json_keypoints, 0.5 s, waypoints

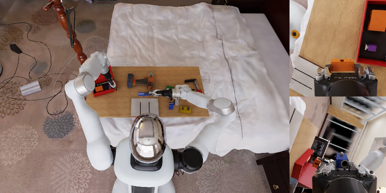R 481 28 329, -11 99 7, -35 -10 93, 30. L 570 269 250, -8 -26 -96, 86 47 -20, 60. Camera -168 6 1376, 51 2 -86, 5 -100 1
{"right": {"points": [494.1, -91.1, 320.8, 490.1, 30.4, 305.3, 472.4, 25.4, 352.0]}, "left": {"points": [579.7, 300.0, 365.5, 604.6, 287.8, 242.1, 535.8, 250.2, 257.9]}}

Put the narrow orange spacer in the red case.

{"right": {"points": [494.1, -91.1, 320.8, 484.8, 28.9, 319.3, 477.7, 26.9, 337.9]}, "left": {"points": [660.0, 313.5, 326.1, 678.1, 322.2, 206.2, 641.8, 306.9, 206.0]}}
